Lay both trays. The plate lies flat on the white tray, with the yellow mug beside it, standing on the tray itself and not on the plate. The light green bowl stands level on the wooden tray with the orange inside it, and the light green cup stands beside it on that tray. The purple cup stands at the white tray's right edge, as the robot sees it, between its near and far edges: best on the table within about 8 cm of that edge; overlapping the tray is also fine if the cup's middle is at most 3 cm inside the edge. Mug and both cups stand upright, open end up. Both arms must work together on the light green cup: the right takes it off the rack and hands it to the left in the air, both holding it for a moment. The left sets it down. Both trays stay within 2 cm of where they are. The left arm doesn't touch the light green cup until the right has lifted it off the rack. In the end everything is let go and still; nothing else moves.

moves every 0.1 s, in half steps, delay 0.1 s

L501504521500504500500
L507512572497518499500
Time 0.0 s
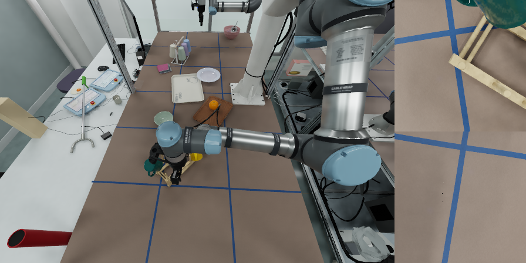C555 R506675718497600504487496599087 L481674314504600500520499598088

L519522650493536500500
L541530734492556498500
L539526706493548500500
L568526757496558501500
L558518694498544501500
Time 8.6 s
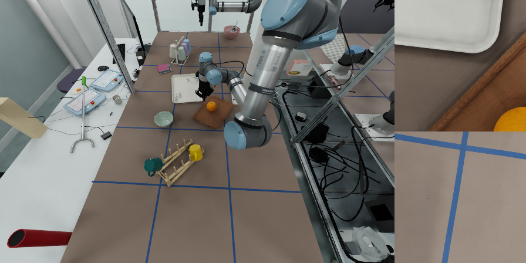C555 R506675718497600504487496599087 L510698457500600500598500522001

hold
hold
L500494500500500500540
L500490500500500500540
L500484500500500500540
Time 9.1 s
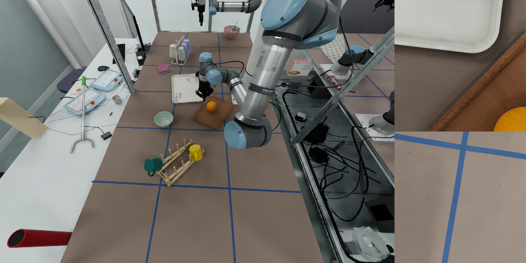C555 R506675718497600504487496599087 L510698457500600500598500522001

L501480502500500500540
L499482503500500500540
L498486501500500500540
L498490501500500500540
L498494501500500500540
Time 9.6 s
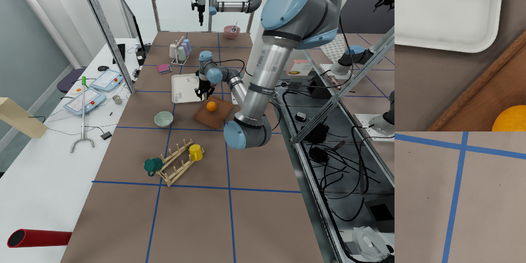C555 R506675718497600504487496599087 L510696457500600499598500522048

L498496501500500500540
L498496501500500500528
L500496500500500500513
L500498500500500500508
hold
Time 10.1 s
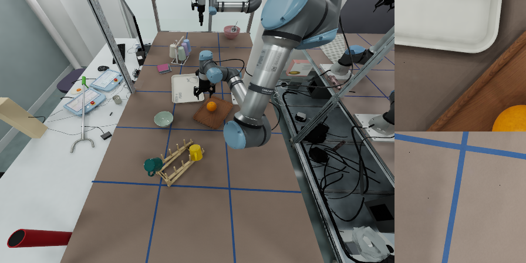C555 R506675718497600504487496599087 L510696457500600499598500522088

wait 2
L534528497
L594574486
L628596481502502499500
L615584482
L584558486
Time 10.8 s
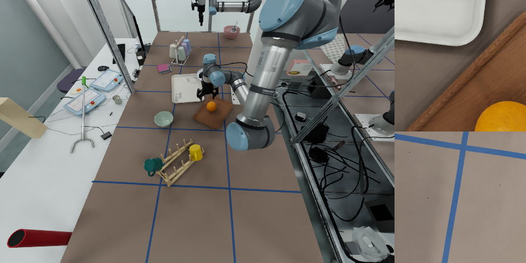C555 R506675718497600504487496599087 L520703456500600500598500521088

L549534492
L526516495
L512508497
L504504499
hold
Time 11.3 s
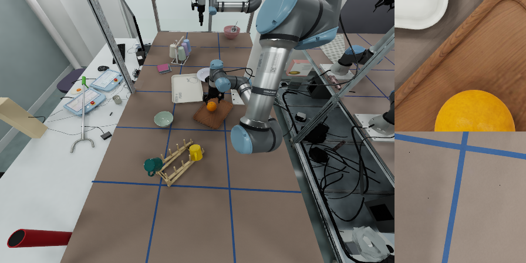C555 R506675718497600504487496599087 L526707455500600500598500521088

hold
L496498501
L496498501
L496498501
L497498499
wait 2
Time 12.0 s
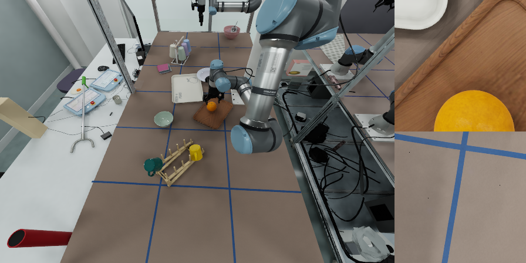C555 R506675718497600504487496599087 L526707455500600500598500521088

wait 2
L499508503
L498514508
L497520514
L498524518
L497528521
L497530521
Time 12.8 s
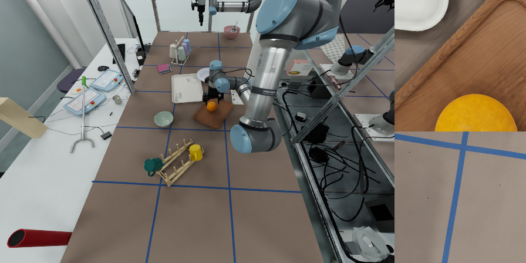C555 R506675718497600504487496599087 L525710456501600500598500521088

L497530521
L497530521
L499524517
L498524516
L499522513
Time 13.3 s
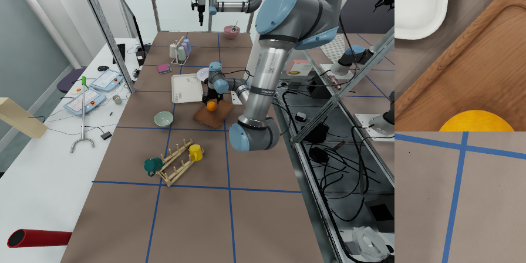C555 R506675718497600504487496599087 L525714459501600500598500521088

L499520513
L500520512
L499520510
L499520510
L500518507
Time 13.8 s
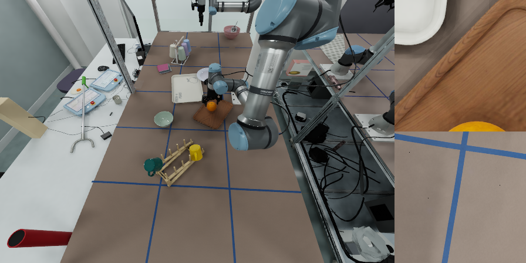C555 R506675718497600504487496599087 L525717460501600500598500521088

L500516507
L500514507
L502514506
L502512506
L502512506
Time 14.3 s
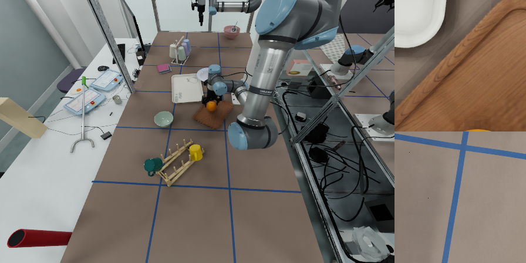C555 R506675718497600504487496599087 L524719461501600500598500521088

L501510504
L501510504
L501510504
L501508504
L501508504
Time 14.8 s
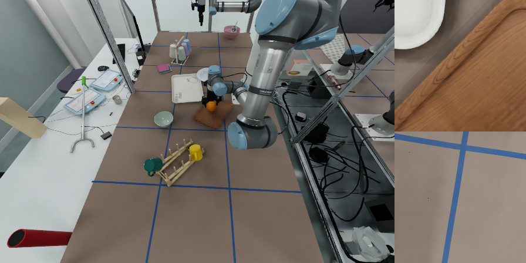C555 R506675718497600504487496599087 L524720462501600500598500521088

L501508504
L501508504
L501508504
L502510503
L502508503
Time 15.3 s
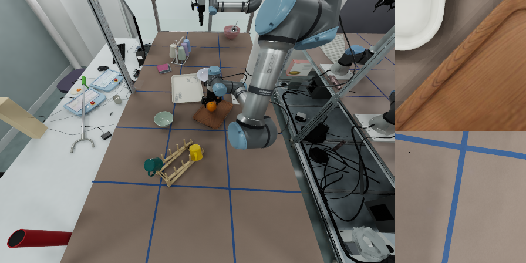C555 R506675718497600504487496599087 L524722462501600500598500521088

L502506503
L502504503
L502504503500500500460
L502502503500500500460
L501502502500500500460
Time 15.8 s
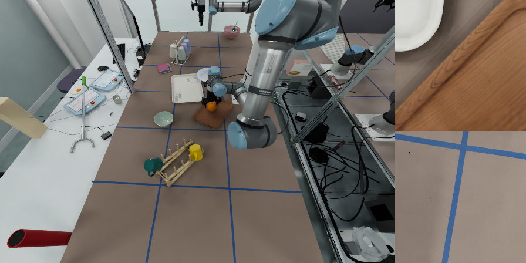C555 R506675718497600504487496599087 L524722462500600500598500521088

hold
L500500500500500500460
L500500500500500500460
L500500500500500500460
L500500500500500500460
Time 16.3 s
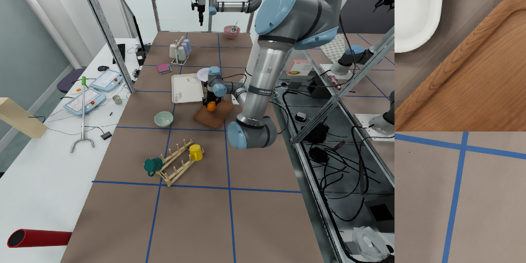C555 R506675718497600504487496599087 L524723463500600500598500521072

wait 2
L500476500
L500452500
L479418490
L457392482
L426382467
L402380459
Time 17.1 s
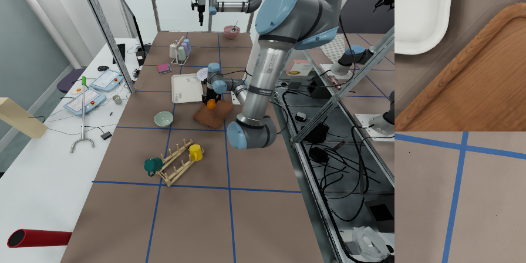C555 R506675718497600504487496599087 L522713461501600500598500521072

L384380451
L375382448
L370382447
L399410459
L399410459
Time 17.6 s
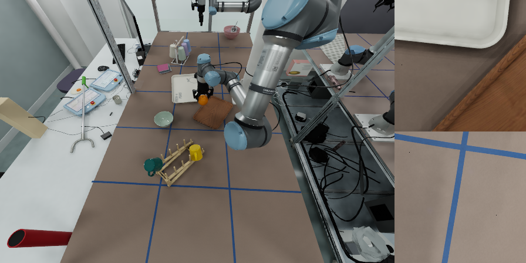C555 R506675718497600504487496599087 L504696454501600500598500521072

L414424463
L420430466
L443450475
L462466482
L479480490
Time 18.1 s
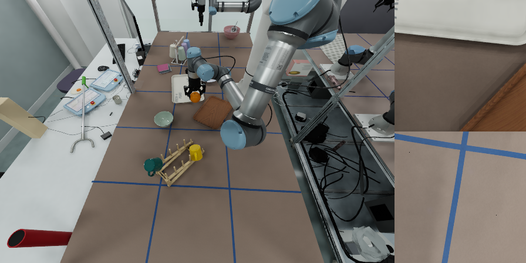C555 R506675718497600504487496599087 L493686450500600500598500521072

L490490495
L493494497
L496498498
hold
hold
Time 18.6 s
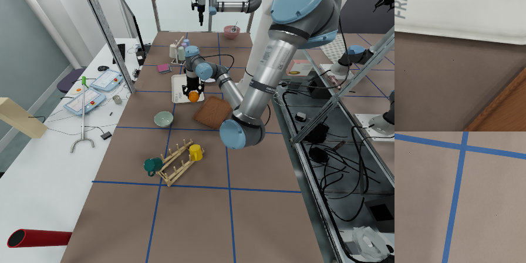C555 R506675718497600504487496599087 L491685449501600500598500521072

hold
L487506499
L454524492
L403548483
L347572467
L299588445
L267594421
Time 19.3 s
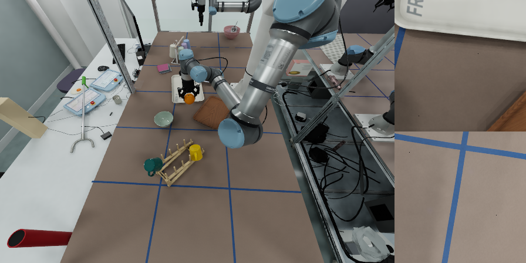C555 R506675718497600504487496599087 L478691446501600500598499521072

L311572430
L308566415
L319556406
L331548403
L363538415
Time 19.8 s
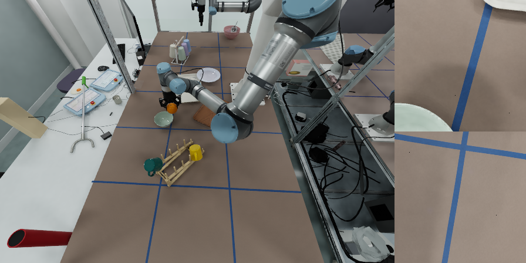C555 R506675718497600504487496599087 L448702434501600500598499521072

L406524440
L444514462
L471506481
L487502492
L493500497
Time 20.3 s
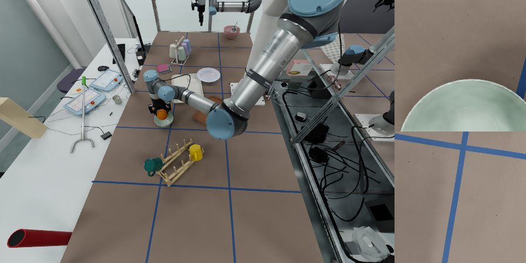C555 R506675718497600504487496599087 L437705426501600500598499521071

hold
hold
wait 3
L502508503
L502516506
L501524509
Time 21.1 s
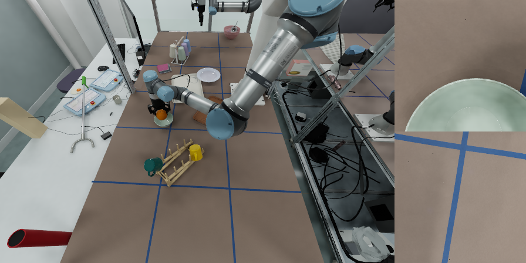C555 R506675718497600504487496599087 L436705426500600500598500521071

L502532513
L502534513
L502536513
L502538511
L502540511
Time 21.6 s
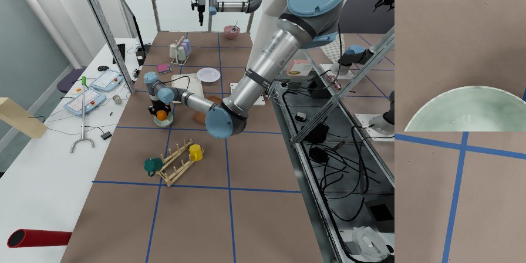C555 R506675718497600504487496599087 L436710428500600500598500521071

L503540508
L503540505
L502540503
L502540503
L501540502
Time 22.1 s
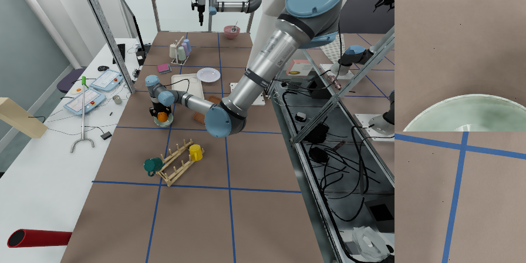C555 R506675718497600504487496599087 L436715429500600500598500521071

L501540502
L503536501
L503532501
L503524501
L503516501
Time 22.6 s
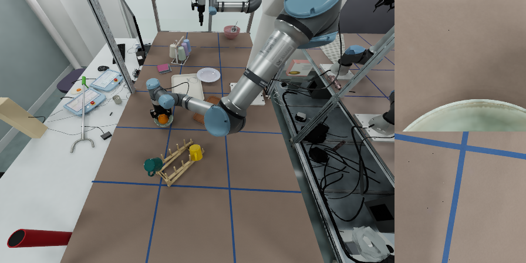C555 R506675718497600504487496599087 L436720429500600500598500521071

L503510501500500500514
L503506501500500500512
L504504502500500500512
L503504501500500500512
L503484501500500500512
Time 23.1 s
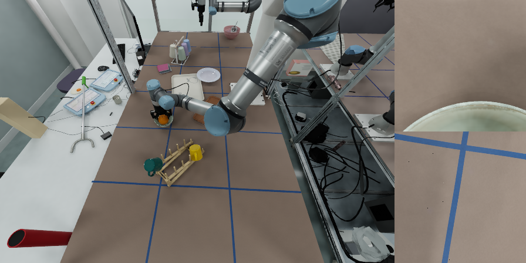C555 R506675718497600504487496599087 L436721429500600500598500521085

L503464501
L504418499
L505376497499502503500
L529352486499512513500
L555340478498522523500
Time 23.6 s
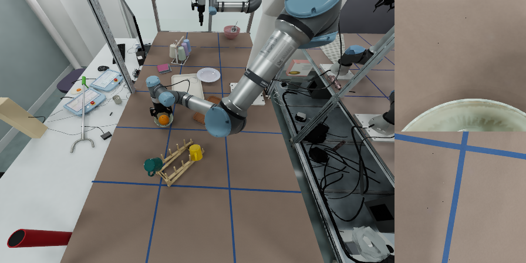C555 R506675718497600504487496599087 L437711429500600500598500520083

L567358475499526527500
L571378473499528527500
L555414478499520520460
L538444485499514513460
L523470492500508507460
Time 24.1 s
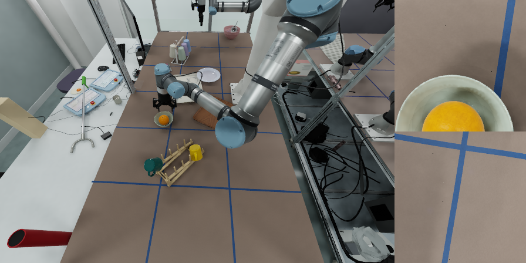C555 R506675718497600504487496599087 L446693426487599500599513508083

L511484495
L506492498499502503460
L502496499500500500465
L502498499500500500479
L500500500500500500480
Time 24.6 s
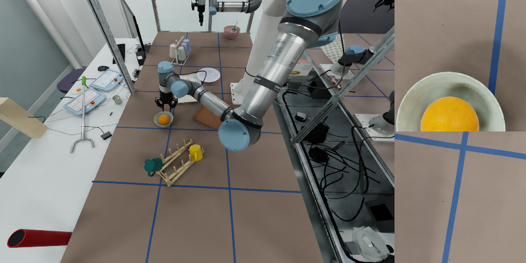C555 R506675718497600504487496599087 L447691426486599500599514506037

L500500500500500500487
hold
L503512498499504503500
L510542493498512511500
L522576490497524521500
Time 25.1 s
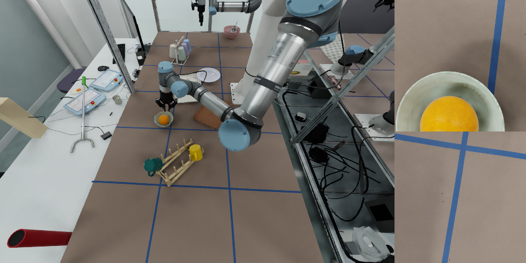C555 R506675718497600504487496599087 L448692425485599500599515506023

L536602489498532530500
L544606488499536534500
L542590491501532531500
L533562495501522523500
L522536497502514513500
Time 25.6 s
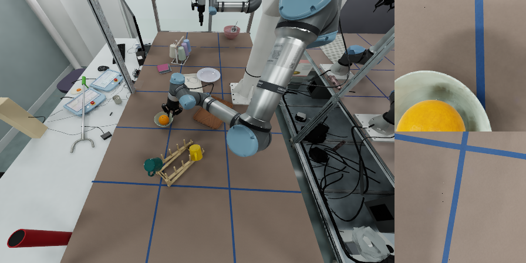C555 R506675718497600504487496599087 L453706423471596503595529490023

L512518500501508509500
L506508501
L503504501
hold
hold
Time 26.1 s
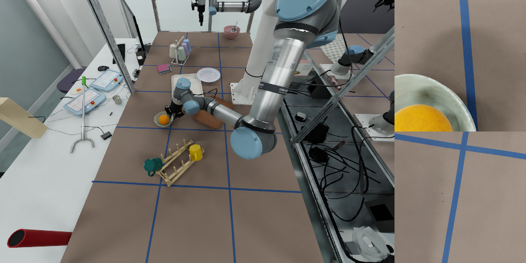C555 R506675718497600504487496599087 L454708423468595504594533487023

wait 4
L498506504
L497514509
L496522512
L494528516
L494532516
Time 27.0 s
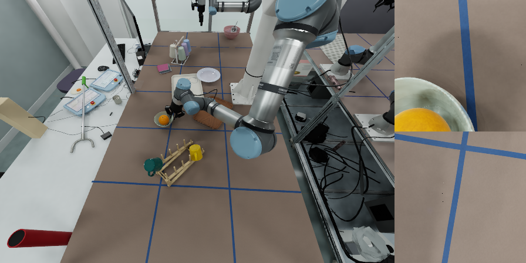C555 R506675718497600504487496599087 L454710424467594504594533487023

L493534514
L492536513
L489538509
L488538508
L489536505
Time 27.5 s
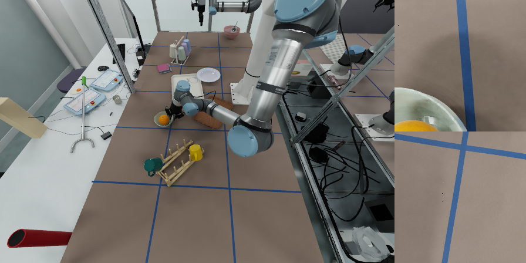C555 R506675718497600504487496599087 L453715426467594504594533487023

L491528504
L494518502
L496512501500500500478
L497506499500500500478
L497504499500500500478
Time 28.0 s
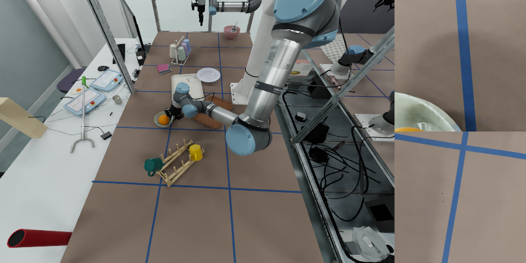C555 R506675718497600504487496599087 L452718427467594504594533487023

hold
L500502500500500500488
L500502500500498500493
L500484500500498500494
L502466499499498498494
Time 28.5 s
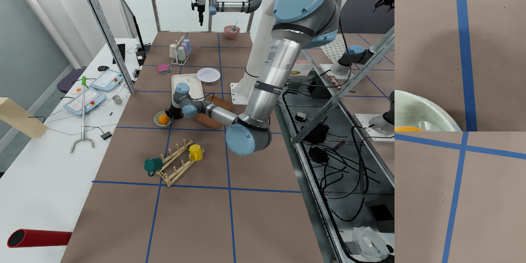C555 R506675718497600504487496599087 L452718427467594505594533487007

L514438500
L527412501
L562396503
L594388505
L620382508
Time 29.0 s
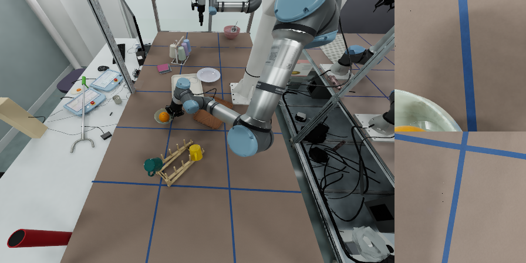C555 R506675718497600504487496599087 L456708427468595504594532487007

L638382510
L611408509
L595422507
L580436505
L557454503
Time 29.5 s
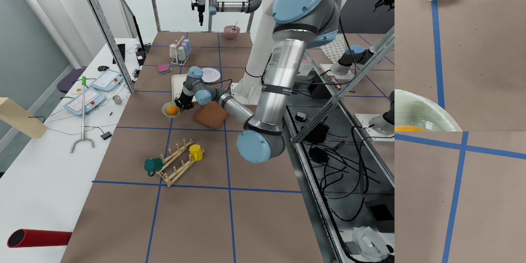C555 R506675718497600504487496599087 L473694429468595504594532487007

L537468502
L522482500
L512490500
L507494500
L504496499
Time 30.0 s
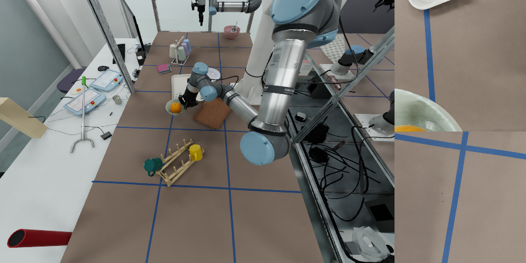C555 R506675718497600504487496599087 L477690429468595504594532487007

hold
hold
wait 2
L512510504500506500494
L553538511498520501494
L610570521497538499494
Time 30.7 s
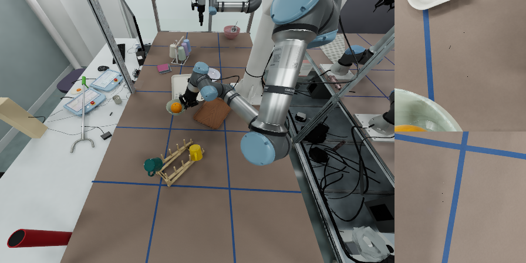C555 R506675718497600504487496599087 L479690429468595504594532486007

L673600530497558499494
L727614533497574499494
L691590525499562498494
L710580521500566500494
L712562514503564501494
